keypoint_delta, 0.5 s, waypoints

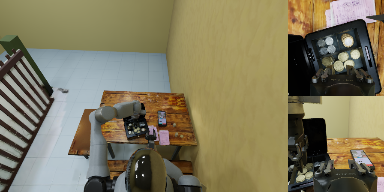R 89 1130 615, 4 30 95, 100 0 -4, 39. L -45 1193 675, 1 100 -1, -1 -1 -100, 37. Camera 1252, 2 75 66, 100 -3 0

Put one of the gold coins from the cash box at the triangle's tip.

R500500500496500500505500500 L497513501498500498499499507
